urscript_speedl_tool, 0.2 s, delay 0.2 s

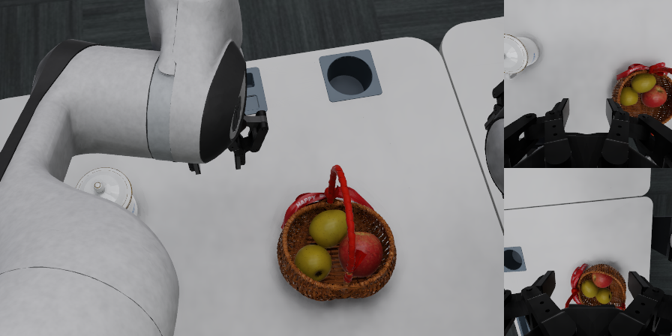R 309 708 306, -2 100 3, 10 3 -99, 85. L -46 756 325, 3 99 -10, 99 -1 13, 45. Camera 1033, 0 92 38, 100 0 0

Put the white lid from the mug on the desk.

speedl(in_tool([0.000, 0.000, 0.000, 0.00, 0.00, 0.00]), a=5) # right
rq_move(0) # right
speedl(in_tool([0.061, -0.239, 0.104, -0.02, 0.13, 0.01]), a=5) # left
rq_move(121) # left
